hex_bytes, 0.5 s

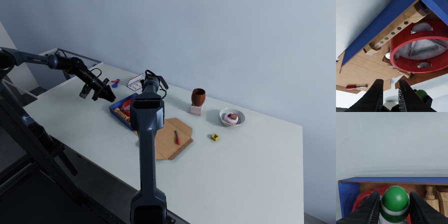R -103 568 740, -16 83 54, 53 53 -66, 29. L -287 529 687, 59 81 -5, 8 0 100, 16. Camera 657, 0 67 74, 100 0 0

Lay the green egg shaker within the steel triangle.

5CF69D8B27996AC84EDA6800800800800800800D60
